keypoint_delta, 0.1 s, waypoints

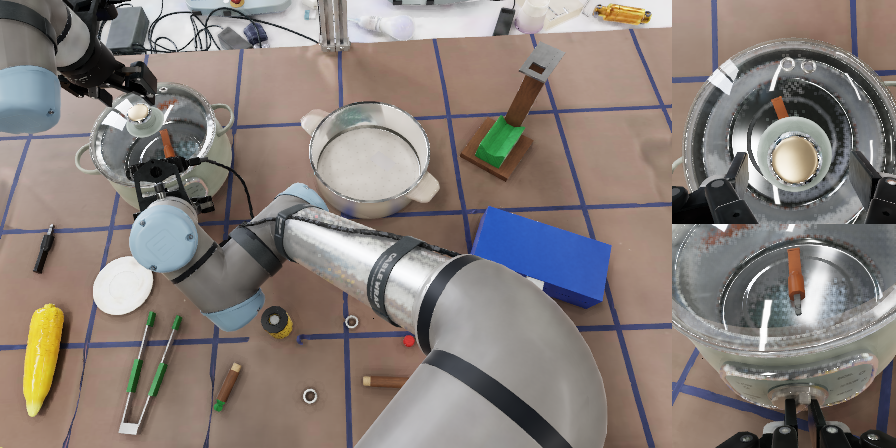R -328 704 361, -33 78 54, 93 16 33, 11. L -382 575 503, 0 97 26, 100 0 0, 70. Camera 800, -4 91 41, 100 5 0

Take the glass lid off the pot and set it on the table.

R480499492541508514532495512 L500500500495500500504500500
